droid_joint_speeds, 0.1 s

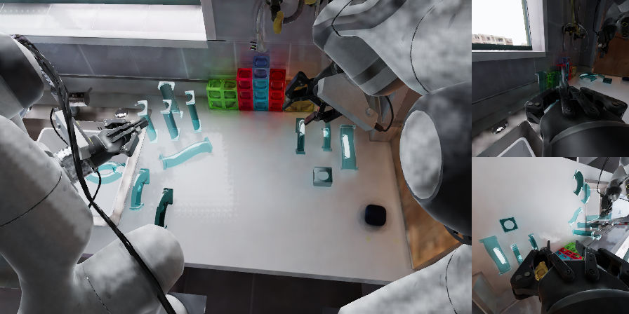R joints 19 -1 -11 -138 47 131 -17, 472 -53 400, -1 57 -82, 18 81 56, 64. L joints 44 30 3 -137 -89 89 -13, 468 341 338, 70 -72 -2, -72 -70 -2, 6. Camera -106 -12 1117, 53 11 -84, 10 -99 -6

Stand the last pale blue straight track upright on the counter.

[0.00, 0.00, 0.00, 0.00, 0.00, 0.00, 0.00, 0.27, 0.00, 0.07, 0.00, 0.04, -0.01, 0.00, 0.03, 1.00]
